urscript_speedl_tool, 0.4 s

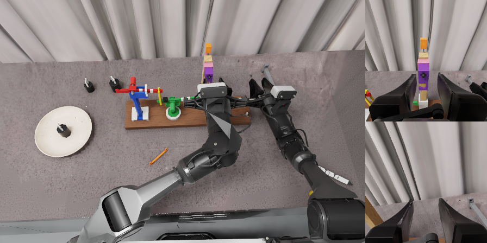R 239 676 480, -26 2 97, 93 28 24, 38. L 81 585 409, -2 26 96, 100 -1 3, 33. Camera 852, 0 89 45, 100 0 0

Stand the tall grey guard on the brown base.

speedl(in_tool([0.017, 0.074, 0.005, -0.32, 0.00, 0.62]), a=5) # right
rq_move(158) # right
speedl(in_tool([0.001, 0.000, 0.000, 0.00, 0.00, 0.00]), a=5) # left
rq_move(170) # left
